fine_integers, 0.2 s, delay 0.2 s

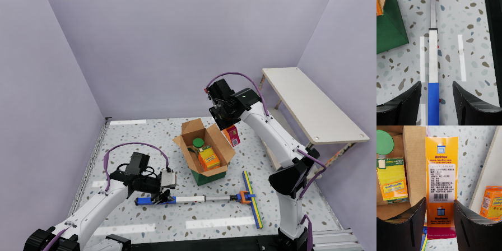R 414 -127 275, 61 -11 -79, 27 -90 34, 37. L 189 118 121, -1 -85 -53, -100 2 -1, 47. Camera -89 68 812, 68 -4 -73, -6 -100 0
41355,-12740,27453,27036,5412,8877,3700,18868,11787,12126,15873,-16232,8873,4750

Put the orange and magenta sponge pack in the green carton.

37989,-7421,28742,29288,4641,11452,2992,18849,11787,12130,15871,-16232,8873,4740
